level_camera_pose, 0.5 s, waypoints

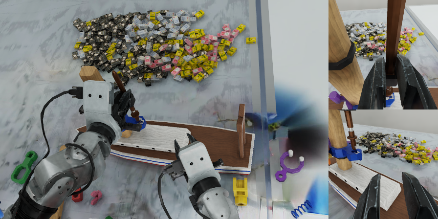R -89 594 333, -36 7 93, 93 0 36, 22. L -189 505 402, 24 27 93, 97 2 -25, 10. Camera 717, -17 81 56, 98 21 0
R478649333464507593593500536022 L453626350524527593597502475010

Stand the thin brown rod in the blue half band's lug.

R478649333464507593593500536023 L452628350523527593597502475000
